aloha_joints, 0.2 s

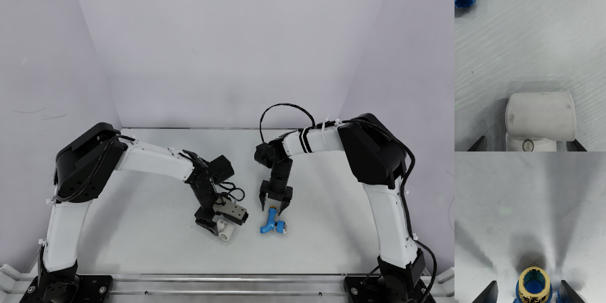R joints 38 124 85 -62 -17 55, 250 -149 22, -32 11 -94, -32 -95 -1, 52. L joints -55 120 80 -39 20 61, 193 25 25, -18 -33 -93, -88 48 0, 68. Camera -186 7 653, 76 0 -65, 0 -100 1
[-0.968, 2.097, 1.395, -0.686, 0.345, 1.072, 0.72, 0.661, 2.167, 1.490, -1.081, -0.292, 0.952, 0.55]

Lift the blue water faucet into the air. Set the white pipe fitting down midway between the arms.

[-0.970, 2.097, 1.380, -0.677, 0.340, 1.063, 0.72, 0.665, 2.168, 1.470, -1.076, -0.290, 0.946, 0.54]
